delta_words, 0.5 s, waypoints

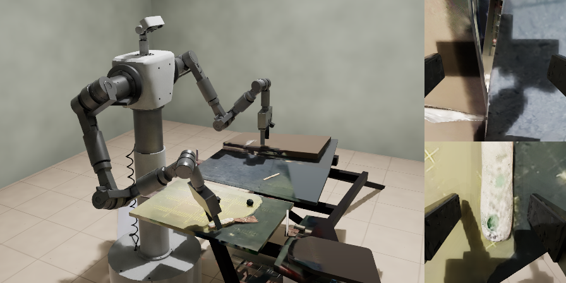R 10 853 1405, 31 94 15, 44 -1 -90, 61. L 292 768 2133, 3 100 -2, -34 -1 -94, 94. Camera 876, 0 34 94, 100 0 0

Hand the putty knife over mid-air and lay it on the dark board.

R down 7 tipaway 0 close 61 L right 0
